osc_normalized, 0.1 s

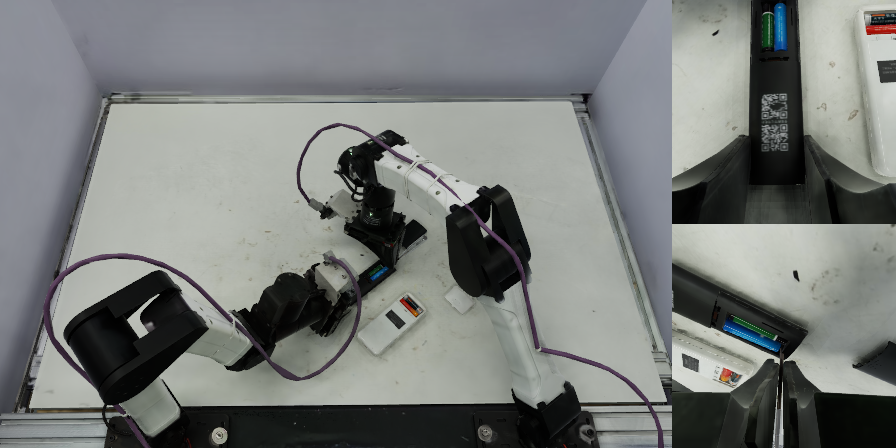R 315 -78 32, -25 4 -97, 86 -46 -24, 2. L 238 17 19, 56 -70 -45, -78 -62 0, 40. Camera -153 26 947, 51 0 -86, -1 -100 0

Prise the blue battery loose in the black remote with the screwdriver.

[0.001, -0.003, 0.004, 0.027, 0.020, -0.004, 1.00, 0.000, 0.000, 0.000, 0.000, 0.000, 0.000, 0.56]
